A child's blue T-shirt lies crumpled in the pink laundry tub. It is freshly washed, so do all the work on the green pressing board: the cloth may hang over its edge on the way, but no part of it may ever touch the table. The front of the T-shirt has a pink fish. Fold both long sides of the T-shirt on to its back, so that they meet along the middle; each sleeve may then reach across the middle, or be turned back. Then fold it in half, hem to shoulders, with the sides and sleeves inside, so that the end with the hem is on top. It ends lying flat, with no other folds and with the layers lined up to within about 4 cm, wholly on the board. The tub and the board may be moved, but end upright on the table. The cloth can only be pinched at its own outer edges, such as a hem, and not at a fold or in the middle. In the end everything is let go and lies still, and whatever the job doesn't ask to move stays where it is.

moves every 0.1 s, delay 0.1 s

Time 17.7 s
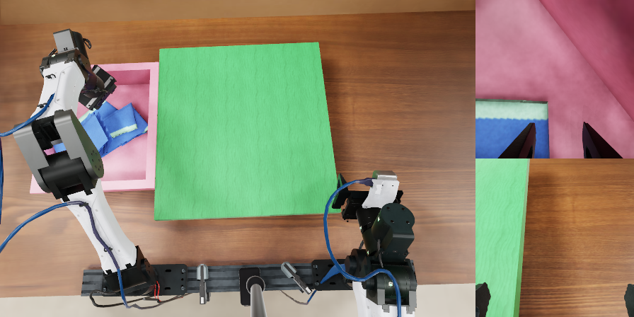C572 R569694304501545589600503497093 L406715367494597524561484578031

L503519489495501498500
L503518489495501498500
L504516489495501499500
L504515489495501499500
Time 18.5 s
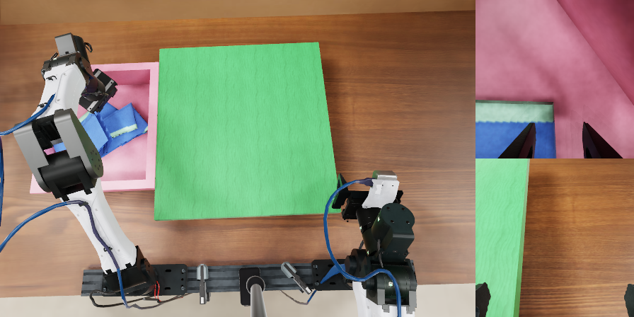C572 R569694304501545589600503497093 L405718366495597523561485578031

L503509494497501499500
L503507494497501499469
L503505494497501499469
L505505496498501499489
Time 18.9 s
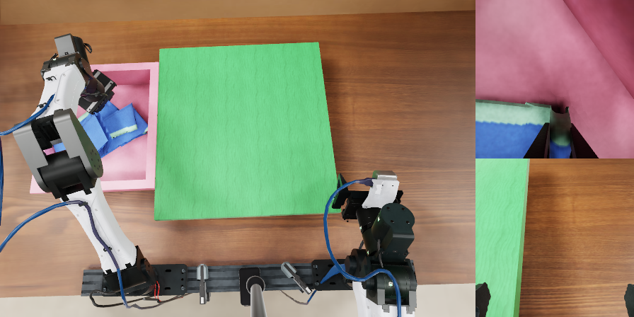C572 R569694304501545589600503497093 L405718365494597522560486579012

L506504497498501499490
L506504497498501499490
L506504496
L505504496
L505504496
L504504496
L504504496
R500480507500500500460 L506481494499498499490
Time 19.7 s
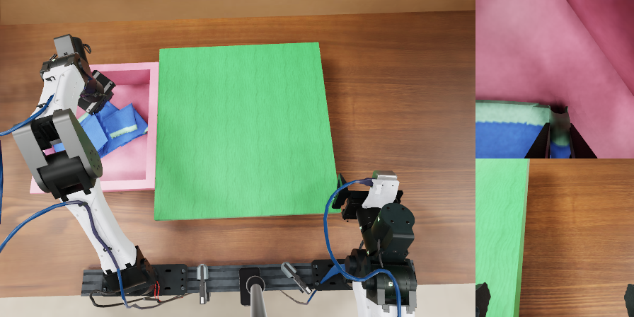C572 R569694304501545589600503497093 L404718365494597522560486579011

R499460513501499500460 L507458491499495500490
R497448517503496501460 L508436491502492501490
R495444518508493502479 L504415505511490505490
R495463512506493502490 L499419516516492507490
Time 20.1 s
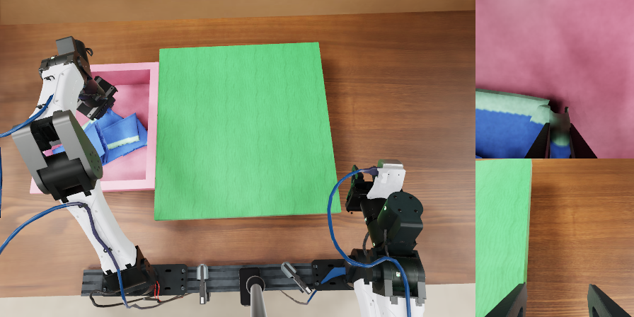C572 R569684307500545589600503498038 L408715357498599511557493582011

R492474509506491502500 L496418517518491509490
R490478509508488503500 L496426510517490509490
R489475510510487503500 L497426506516489509490
R488481507507488503500 L497435505514491508490
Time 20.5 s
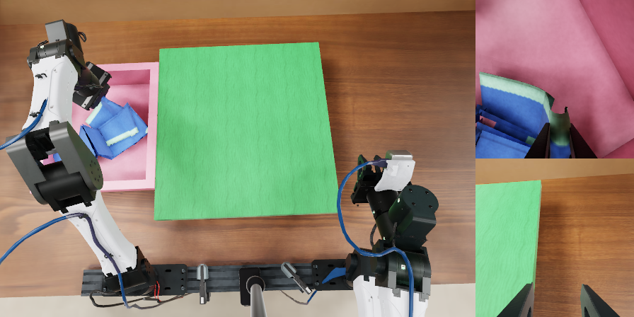C572 R569677311494539592600506504033 L409700359493598520551486585011

R486483506507486503500 L497434503515491508490
R488482508508486503500 L497432503516490508490
R488481509509485504500 L498424501518488509490
R488488505506487503500 L498434501516490508490
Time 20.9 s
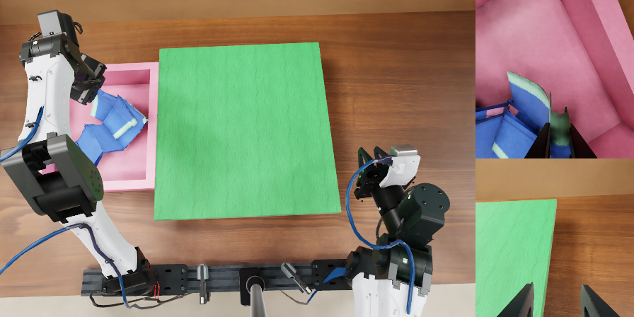C572 R567672314484530594599509514033 L409689359487595527545482587011

R486490505506486504500 L497433501517489509490
R486488506508485504500 L497432499517488510490
R488492506507485505500 L497431499518488510490
R486495507506483506500 L497424498521486512490
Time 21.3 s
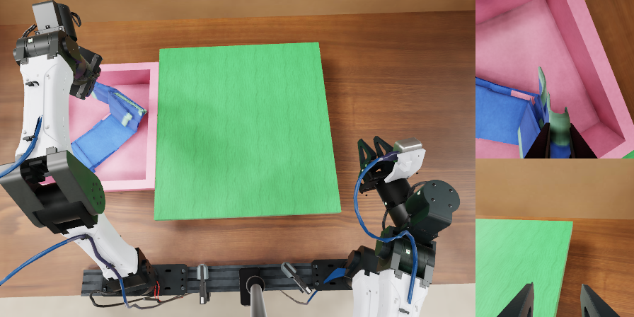C572 R565666317472519594596508527033 L410678359479592534539476589011

R485493508507480508500 L496421497524484513490
R487498504503484508500 L496433498521487511490
R486500503502483509500 L496436494521486511490
R485493505506482509500 L495439492521485512490
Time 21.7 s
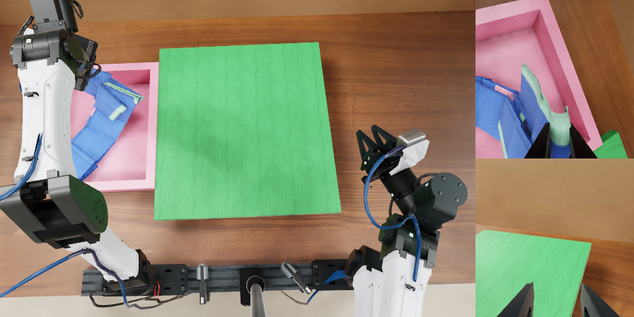C572 R563661320457508590590506542033 L411664359468583545532465588011

R486491508506480510500 L497434491522483514490
R486496508503479512500 L497428489524482514490
R485495510502479512500 L495425487526481515490
R484494512500479513500 L493425485526480514490
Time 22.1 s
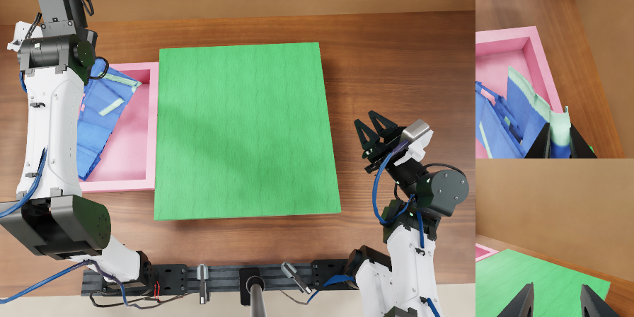C572 R559653324441490580580498559033 L413653360454571553527454585011

R482486518498480512500 L493426483525480514490
R480472524500481511500 L493425483526480515490
R487475518500488508500 L493421482527481516490
R494487510497494506500 L494418478526481516490
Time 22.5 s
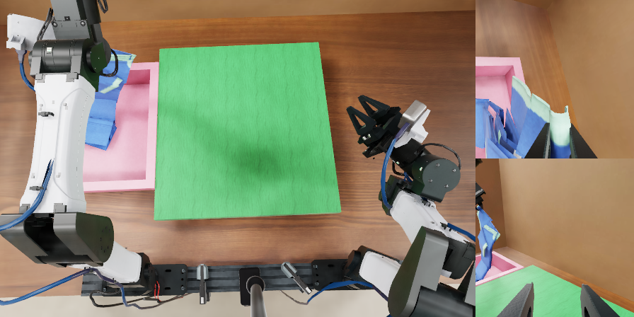C572 R554649330427481566567500574033 L413640360438553557522442578011

R498495504496498504500 L492432477520485512490
R499494503 L492445478515488508490
R499494503 L493438478518488509490
R499493503 L496425479523487512490
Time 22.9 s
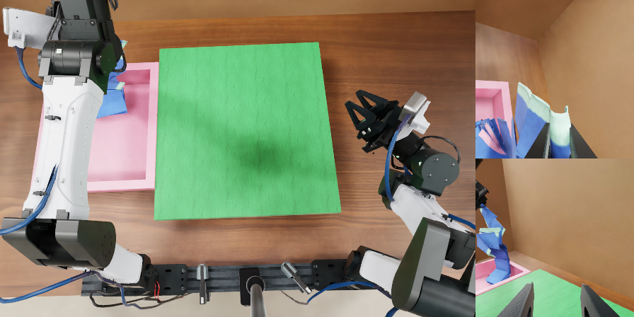C572 R553648331426480565565505576033 L413631359427540555521436574011

R499495502 L498430479521489510490
R500497502 L496428474519487512490
R500498501 L496423472521486513490
L496433472517488511490
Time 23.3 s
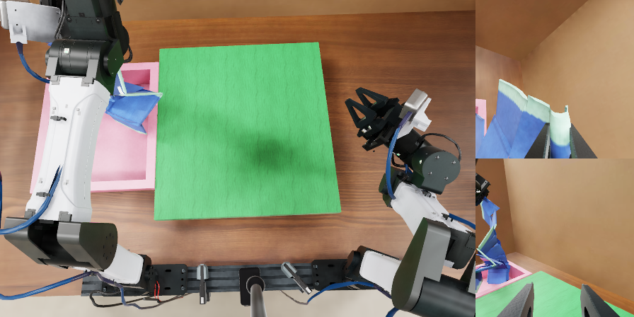C572 R553647332426480564564506576033 L413620360419523555522426564011

L496449471509490507490
L496445471511489508490
L498432472518488511490
L499441473514489510490
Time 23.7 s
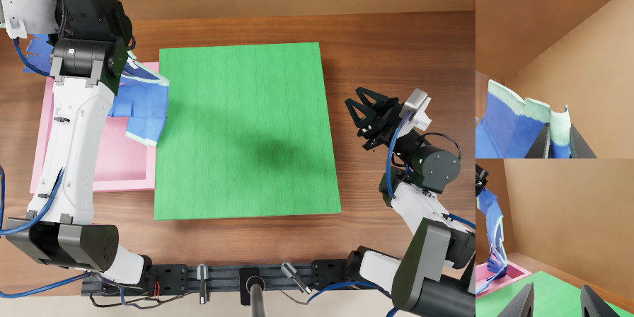C572 R553647332426480564564506577033 L413608359414508550523419554011

L499452471505488511490
L500450473505488512490
L501456476502489511490
L502464482494489512490
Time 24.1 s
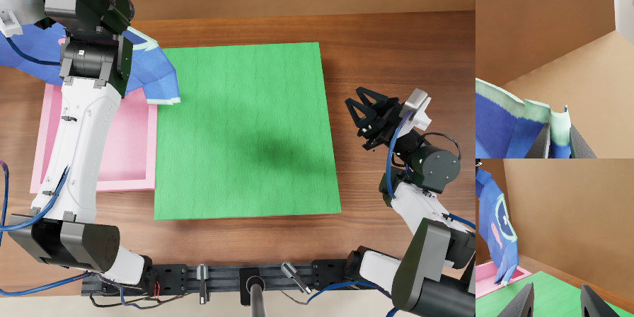C572 R553647332426480564564506576033 L413591354409489540526410535011

L504467490493490512490
L504463492494491512490
L504466490493494510490
L503464486495495509490
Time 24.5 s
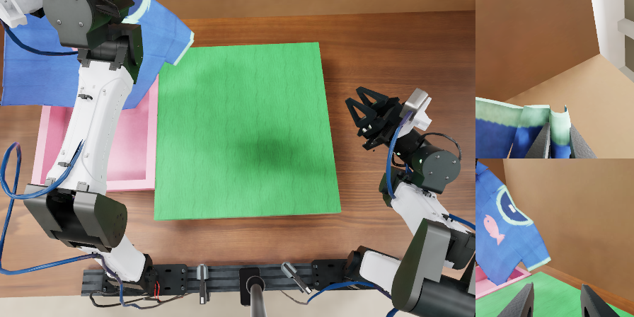C572 R553647332426480564564506576033 L413585354407480530530412536011

L503462485500497508490
L504461486503498508490
L504464488503498509490
L505467488504499508490
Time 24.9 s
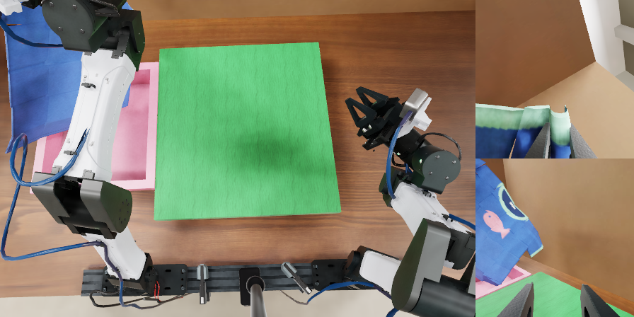C572 R553647332426480564564506576033 L413580353406476525532414539011

L505469489503499508490
L504468487504499508490
L504468486505500508490
L504468486506500507490
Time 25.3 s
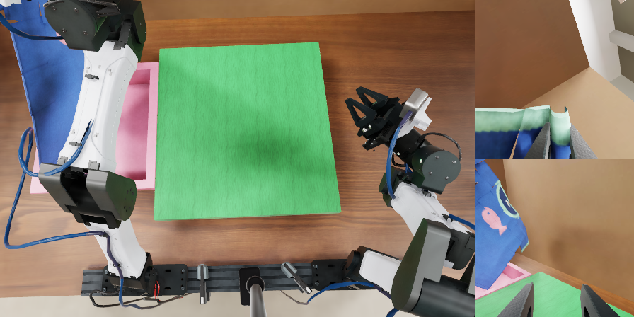C572 R553647332426480564564506576033 L414577353407472523535415540011

L503471486506500506490
L503474486506500505490
L503478486505500505490
L503479486505501505490
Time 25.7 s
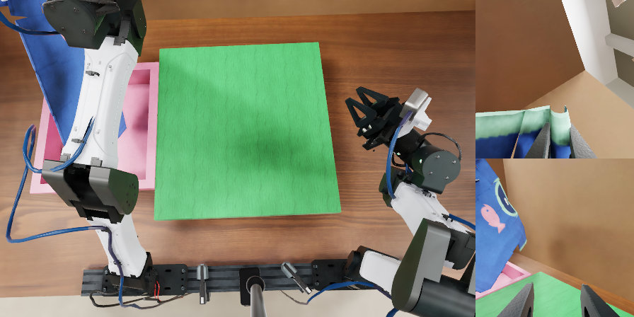C572 R553647332426480564564506576033 L414575353407470522536415539011

L503479486505501504490
L503479487505501504490
L502481486505501503490
L502486490503501502490
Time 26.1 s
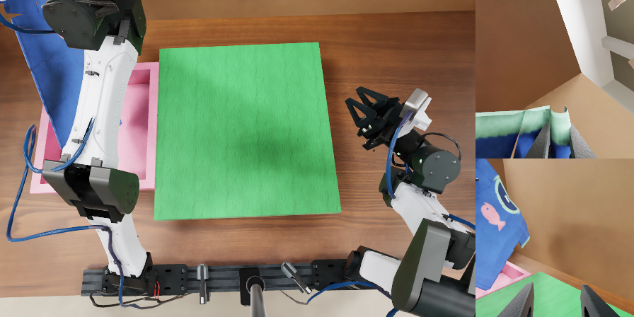C572 R553647332426480564564506576033 L414572352408468522539416537011

L501491492
L499492492
L498493491
L498493491
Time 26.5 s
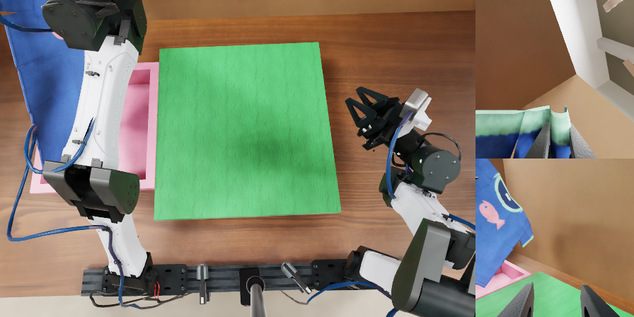C572 R553647332426480564564506576033 L415571352409466522540416536011

L498495493
L499497495
hold
hold
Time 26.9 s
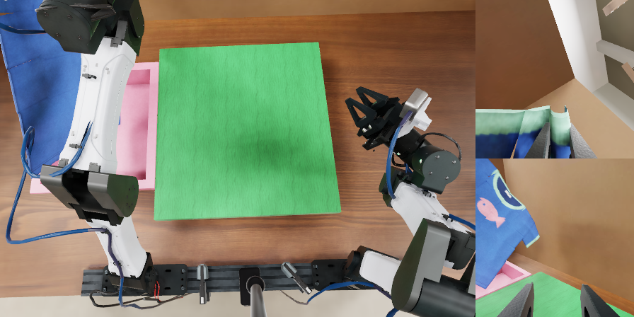C572 R553647332426480564564506576033 L415569349409465521540415535011

L500502502
L500502502
L500502502
L500502502
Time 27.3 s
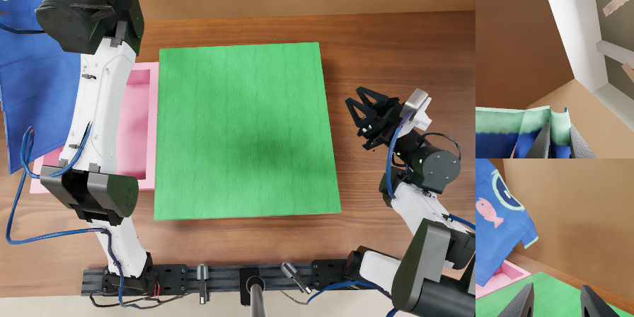C572 R553647332426480564564506576033 L415569349409465521540415534011

L500502502
L500502502
L500502502
L500502502
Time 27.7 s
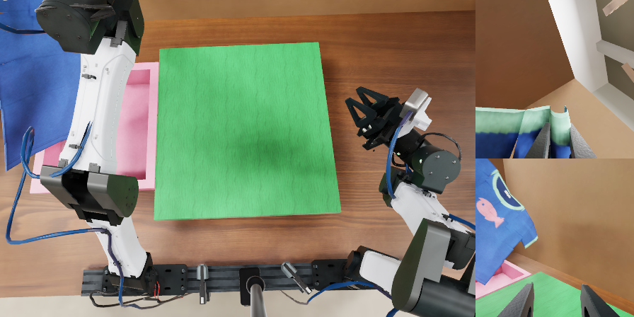C572 R553647332426480564564506576033 L415569349409465521540415535011

L500502502
L500502501
L500502501
L500502501
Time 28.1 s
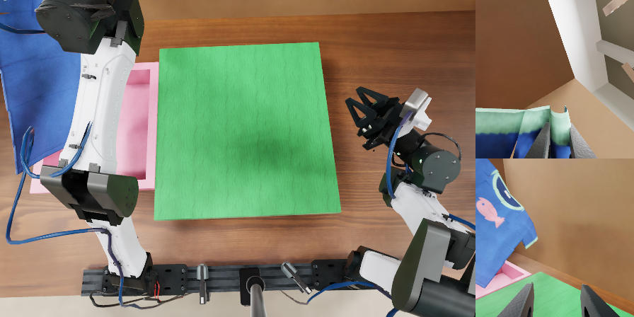C572 R553647332426480564564506576033 L415569349409465521540415535011

L500502501
L500502501
L500502501
hold
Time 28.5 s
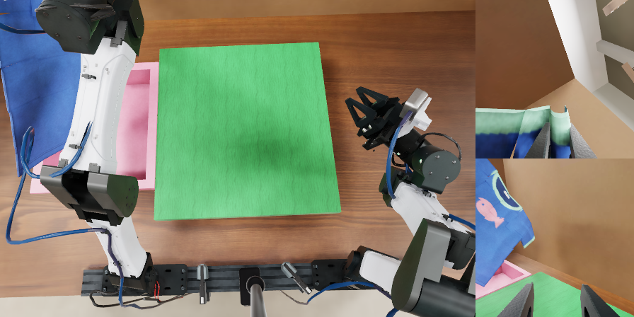C572 R553647332426480564564506576033 L415569349409466521540415535011

L500502501
L500501501
hold
hold
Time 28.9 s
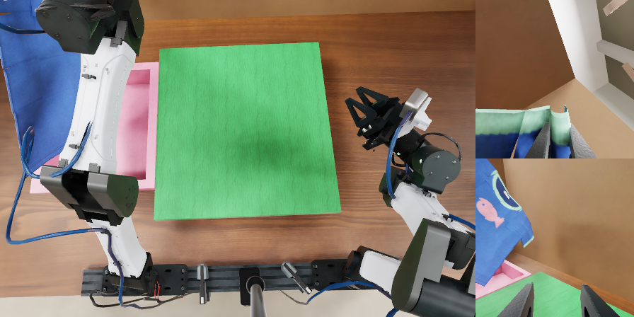C572 R553647332426480564564506576033 L415569349409466521540415535011

hold
hold
hold
hold
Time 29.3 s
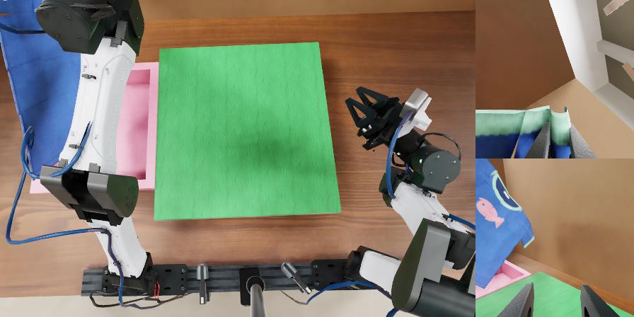C572 R553647332426480564564506576033 L415569349408466521540415535011

hold
hold
hold
hold
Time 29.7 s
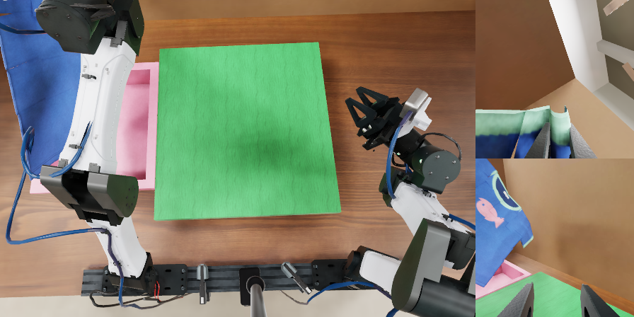C572 R553647332426480564564506576033 L415569349408466521540415535011

hold
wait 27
R508504497496503498500 L512510502500501501490
R516507494492506496500 L524519503
R520507489493508493500 L533526506497502502490
